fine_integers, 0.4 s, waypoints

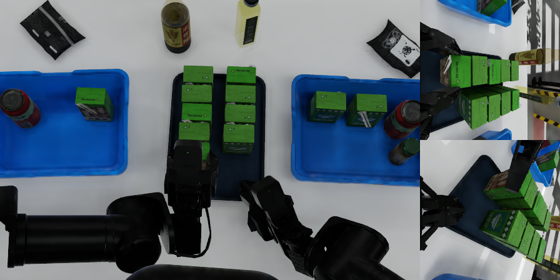R 373 -79 20, 60 40 -69, 56 -83 1, 0. L 425 32 89, 71 -1 -71, -2 -100 0, 57. Camera 134 -10 1176, 28 1 -96, 3 -100 0
37333,-7859,1970,-25791,-7936,-11056,0,42459,3150,8949,28932,-261,12027,5655

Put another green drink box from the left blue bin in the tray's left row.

36743,-8278,1170,-25941,-8028,-10794,0,41654,3327,9749,28937,-81,11985,7104
